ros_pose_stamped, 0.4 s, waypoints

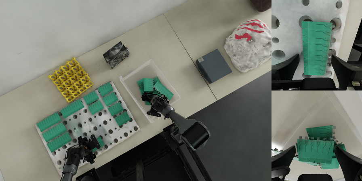R 246 -281 45, 26 -10 -96, 66 74 10, 98. L 163 201 50, -7 -1 -100, -100 -5 7, 78. Camera 194 -121 1111, 13 -8 -99, -48 -88 0
right_pose: {position: {x: 0.2459, y: -0.2807, z: 0.0448}, orientation: {x: 0.359, y: 0.923, z: -0.001, w: 0.140}}
right_gripper: {position: 0.0980}
left_pose: {position: {x: 0.1627, y: 0.2005, z: 0.0504}, orientation: {x: 0.723, y: -0.690, z: -0.023, w: 0.028}}
left_gripper: {position: 0.0784}

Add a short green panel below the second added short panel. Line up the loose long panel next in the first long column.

right_pose: {position: {x: 0.2460, y: -0.2807, z: 0.0447}, orientation: {x: 0.360, y: 0.922, z: -0.001, w: 0.140}}
right_gripper: {position: 0.0961}
left_pose: {position: {x: 0.1626, y: 0.2010, z: 0.0497}, orientation: {x: 0.723, y: -0.690, z: -0.024, w: 0.029}}
left_gripper: {position: 0.0748}
